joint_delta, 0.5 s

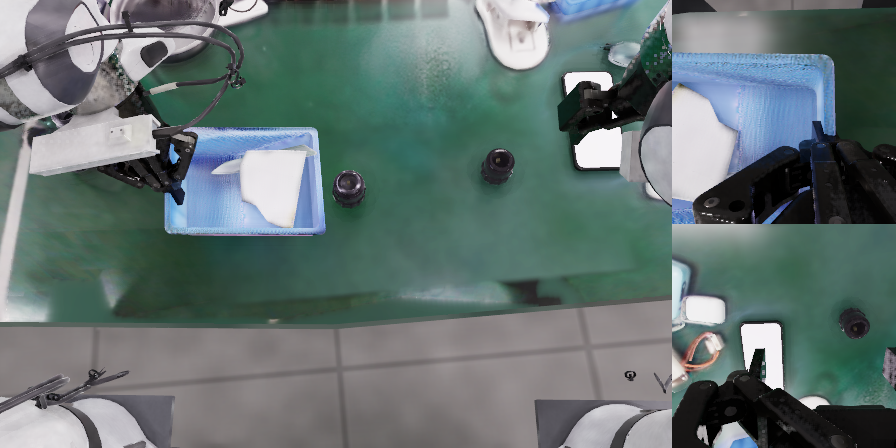R joints 29 -43 -20 -164 -19 127 22, 330 -280 228, 9 0 -100, 0 100 0, 86. L joints -10 -5 2 -153 -22 127 2, 314 225 106, -34 -24 -91, -10 97 -22, 3. Camera 4 -6 863, 34 3 -94, 1 -100 -3

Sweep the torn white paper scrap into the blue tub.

L528598531612537463547497
